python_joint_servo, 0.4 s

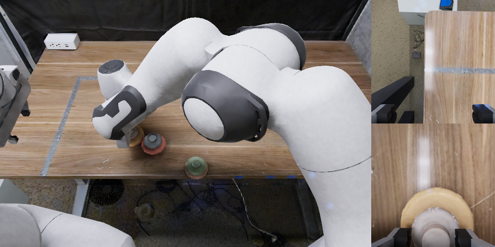R joints 48 46 0 -98 0 144 2, 452 239 46, 0 0 -100, 100 0 0, 43. L joints -14 -17 51 -151 20 139 -25, 342 487 224, 0 0 -100, 100 0 0, 77. Camera -98 54 781, 62 -1 -79, -2 -100 0
right.servo_j([0.832, 0.799, -0.004, -1.707, 0.006, 2.507, 0.035])
right.gripper.move(0.043)
left.servo_j([-0.248, -0.289, 0.891, -2.639, 0.341, 2.425, -0.428])
left.gripper.move(0.077)

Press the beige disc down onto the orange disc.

right.servo_j([0.836, 0.713, -0.008, -1.735, 0.008, 2.447, 0.041])
right.gripper.move(0.078)
left.gripper.move(0.078)
